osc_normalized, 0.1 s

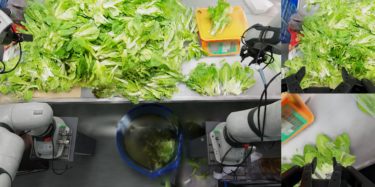R 400 -584 114, -13 6 -99, -48 -88 1, 43. L 344 527 379, 45 -1 -89, -2 -100 1, 89. Camera -152 -13 1193, 31 1 -95, 3 -100 0

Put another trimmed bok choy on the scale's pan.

[-0.072, -0.039, -0.079, -0.002, -0.008, -0.008, 0.03, 0.000, 0.000, 0.000, 0.000, 0.000, 0.000, -1.00]
